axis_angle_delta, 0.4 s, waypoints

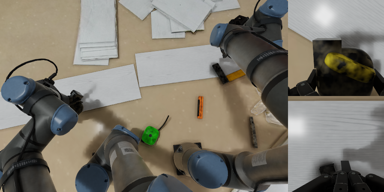R 500 -462 67, 1 -1 -100, 5 -100 1, 0. L 287 325 95, 1 0 -100, 65 -76 0, 82. Camera 146 8 761, 24 -2 -97, -10 -100 0

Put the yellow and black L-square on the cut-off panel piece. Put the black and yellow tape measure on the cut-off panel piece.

right position: -5.5 1.1 1.2; rotation: 0.05 0.05 1.00 10.5; gripper: 4.0
left position: 3.8 -7.1 0.0; rotation: 0.00 0.06 -1.00 7.7; gripper: 4.3
